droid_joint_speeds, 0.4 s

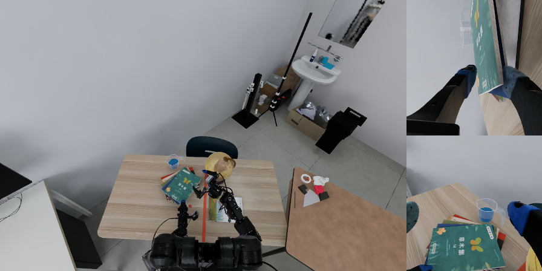R joints 21 19 -30 105 32 14 -24, 352 42 334, 63 78 -5, 78 -63 2, 93. L joints 4 -23 47 74 66 26 40, 293 133 86, 97 6 -24, -24 -1 -97, 26. Camera -71 34 1253, 62 -2 -79, 1 -100 3

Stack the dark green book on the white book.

[0.00, 0.00, 0.00, 0.00, 0.00, 0.00, 0.00, 0.00, 0.16, -0.07, -0.15, 0.37, 0.14, -0.19, 0.04, 1.00]
